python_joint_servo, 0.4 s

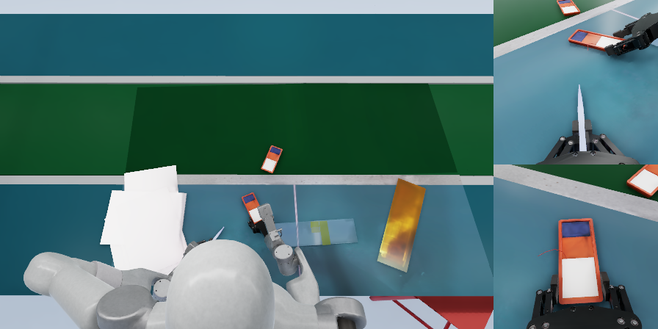R joints -24 9 -21 -108 -2 30 3, 364 -61 17, 71 34 -61, 43 -90 0, 52. L joints -40 53 127 -104 -41 -34 47, 264 116 12, 74 -52 -43, -58 -82 0, 7. Camera 37 -26 1227, 42 1 -91, 3 -100 0
right.servo_j([-0.418, 0.165, -0.362, -1.890, -0.029, 0.529, 0.057])
right.gripper.move(0.052)
left.servo_j([-0.699, 0.929, 2.210, -1.810, -0.711, -0.594, 0.817])
left.gripper.move(0.007)

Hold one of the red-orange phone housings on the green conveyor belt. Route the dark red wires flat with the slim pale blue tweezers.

right.servo_j([-0.422, 0.167, -0.361, -1.916, -0.029, 0.550, 0.058])
right.gripper.move(0.012)
left.servo_j([-0.967, 1.083, 2.236, -2.086, -0.864, -0.166, 0.618])
left.gripper.move(0.000)
